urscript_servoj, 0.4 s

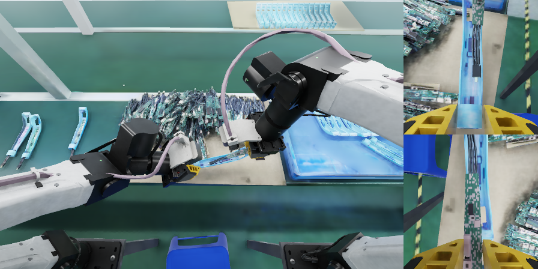R joints 31 96 80 -71 -10 -70, 250 -122 143, -5 19 -98, 98 20 -1, 14. L joints -39 83 33 9 30 22, 222 22 96, 19 -80 -57, -97 -24 2, 20. Camera 57 -1 559, 49 1 -87, 2 -100 -1
servoj([0.5460, 1.6708, 1.3896, -1.2383, -0.1820, -1.2156]) # right
rq_move(217) # right
servoj([-0.6869, 1.4467, 0.5674, 0.1595, 0.5254, 0.3837]) # left
rq_move(200) # left

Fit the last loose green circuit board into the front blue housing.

servoj([0.5455, 1.6693, 1.3574, -1.1856, -0.2028, -1.2038]) # right
rq_move(255) # right
servoj([-0.6875, 1.4417, 0.5689, 0.1590, 0.5311, 0.3842]) # left
rq_move(233) # left
